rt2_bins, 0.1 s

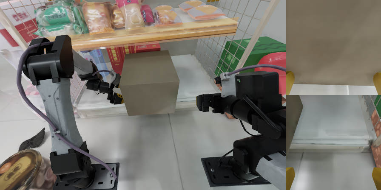R 218 -233 122, 83 0 -56, 1 -100 1, 94. L 372 138 51, 0 -91 -41, -100 0 0, 94. Camera -94 20 481, 71 5 -70, -3 -100 -9

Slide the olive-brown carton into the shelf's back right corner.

0 128 128 128 128 128 128 1 127 119 132 123 127 126 0
